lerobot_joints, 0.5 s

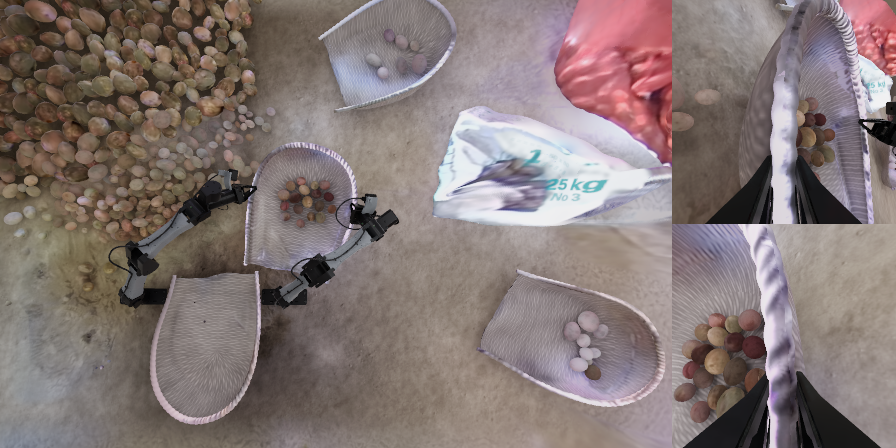R joints -53 133 118 -68 -50 -41, 387 -614 137, 67 39 -63, 5 -87 -49, 20. L joints -45 140 127 -18 13 -46, 451 -196 181, 43 -75 -50, -31 -64 70, 19. Camera 161 -542 1433, 12 0 -99, 0 -100 0
{"right_j1.pos": -53.4, "right_j2.pos": 132.7, "right_j3.pos": 118.5, "right_j4.pos": -68.3, "right_j5.pos": -50.3, "right_j6.pos": -41.0, "right_grip.pos": 20, "left_j1.pos": -45.0, "left_j2.pos": 139.9, "left_j3.pos": 126.9, "left_j4.pos": -18.2, "left_j5.pos": 13.3, "left_j6.pos": -46.3, "left_grip.pos": 19}

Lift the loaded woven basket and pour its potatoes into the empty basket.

{"right_j1.pos": -53.7, "right_j2.pos": 129.5, "right_j3.pos": 121.1, "right_j4.pos": -68.8, "right_j5.pos": -55.1, "right_j6.pos": -39.1, "right_grip.pos": 0, "left_j1.pos": -44.7, "left_j2.pos": 138.8, "left_j3.pos": 131.7, "left_j4.pos": -19.0, "left_j5.pos": 13.5, "left_j6.pos": -44.6, "left_grip.pos": 0}
